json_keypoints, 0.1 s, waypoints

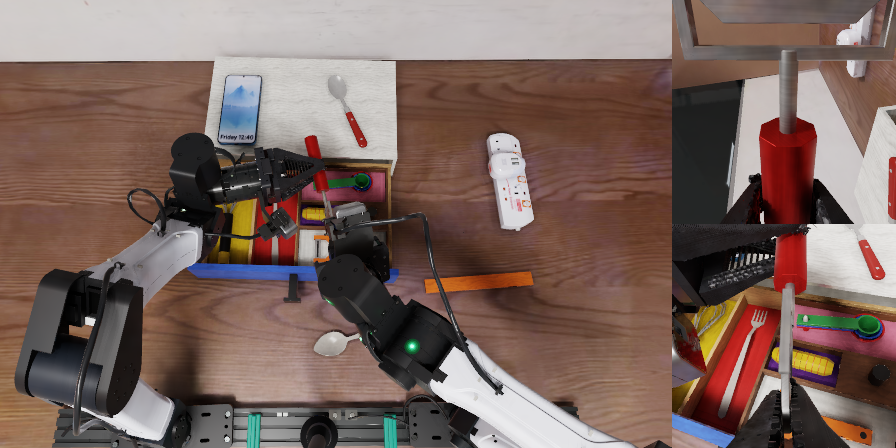R 282 -27 207, 79 28 -54, 29 -95 -7, 3. L 392 4 211, 23 -97 -9, 9 11 -99, 20. Camera 75 -21 866, 32 -1 -95, -1 -100 1
{"right": {"points": [186.8, -61.1, 272.6, 278.1, -15.9, 208.1, 284.9, -38.0, 206.5]}, "left": {"points": [364.5, 120.1, 221.3, 394.4, 6.1, 191.0, 390.6, 1.7, 230.7]}}

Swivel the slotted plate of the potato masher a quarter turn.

{"right": {"points": [192.1, -58.0, 272.0, 285.3, -19.3, 206.4, 290.0, -38.6, 204.7]}, "left": {"points": [366.1, 123.3, 222.1, 391.7, 7.2, 203.0, 389.5, 5.2, 222.8]}}
